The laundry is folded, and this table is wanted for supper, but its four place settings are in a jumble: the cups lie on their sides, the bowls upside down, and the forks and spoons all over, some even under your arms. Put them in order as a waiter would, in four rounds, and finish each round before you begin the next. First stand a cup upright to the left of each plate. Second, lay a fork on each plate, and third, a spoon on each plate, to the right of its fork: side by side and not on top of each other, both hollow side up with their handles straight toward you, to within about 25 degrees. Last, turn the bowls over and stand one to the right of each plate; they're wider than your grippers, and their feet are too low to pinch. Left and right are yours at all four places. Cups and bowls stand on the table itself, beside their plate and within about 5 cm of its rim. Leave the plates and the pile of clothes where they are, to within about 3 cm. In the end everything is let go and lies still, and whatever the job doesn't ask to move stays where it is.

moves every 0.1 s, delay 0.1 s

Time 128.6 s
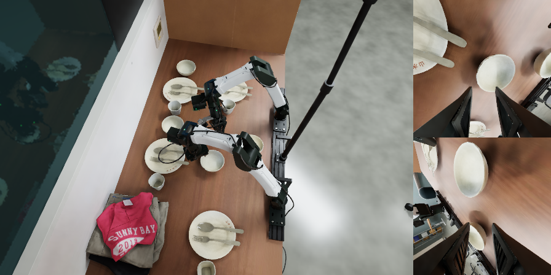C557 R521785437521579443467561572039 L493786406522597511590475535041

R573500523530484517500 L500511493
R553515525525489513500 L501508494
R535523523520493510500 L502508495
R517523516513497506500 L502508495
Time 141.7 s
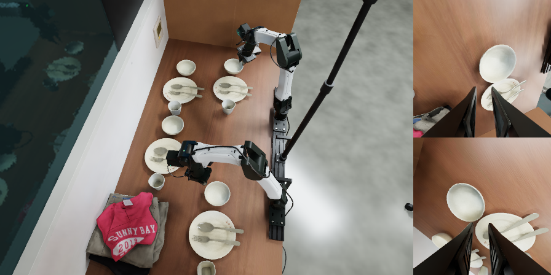C557 R552782559486597522557526422027 L497782372522597489589475461028

hold
hold
hold
hold
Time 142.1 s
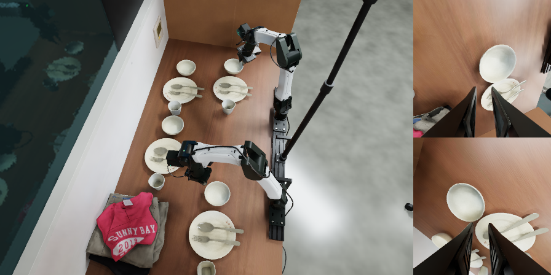C557 R552782559486597522557526422027 L497782372522597489589475461028

hold
hold
hold
hold
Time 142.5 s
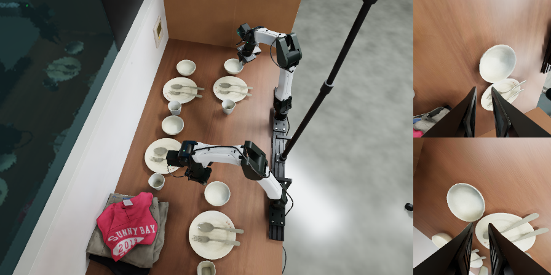C557 R552782559486597522557526422027 L497782372522597489589475461028

hold
hold
hold
hold
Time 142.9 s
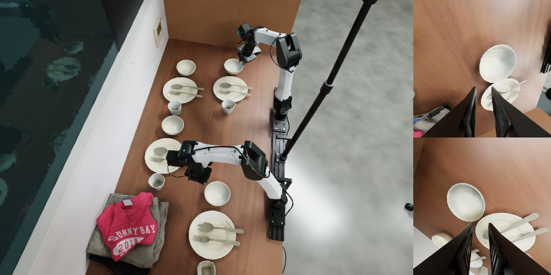C557 R552782559486597522558526423027 L497782372522597489589475461028

done
